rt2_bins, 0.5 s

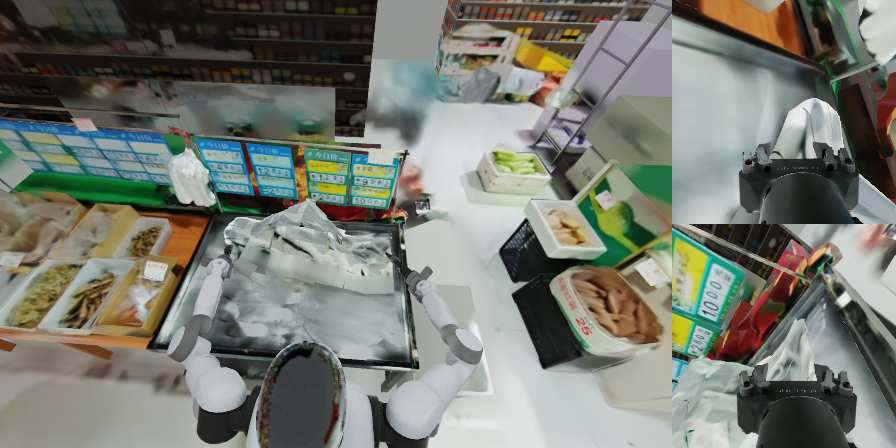R 747 -286 96, 81 48 -35, -3 -55 -84, 68. L 731 580 71, 74 27 -62, 67 -22 71, 64. Camera -54 -49 1323, 63 4 -77, 7 -100 1

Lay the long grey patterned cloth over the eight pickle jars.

0 113 119 138 128 127 131 82 113 129 143 129 128 116 75
